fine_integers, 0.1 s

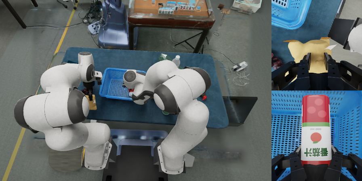R 425 40 94, 33 0 -95, 1 -100 0, 54. L 296 320 159, -38 6 -92, -88 -31 35, 28. Camera -171 -18 1136, 48 2 -88, 5 -100 0
42485,3964,9379,-30980,-85,-5198,5422,29639,32030,15889,23533,-17233,-5271,2787

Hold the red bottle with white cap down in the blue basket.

42413,3899,5711,-30979,-78,-5128,1429,29708,31493,11975,23476,-17934,-6284,29
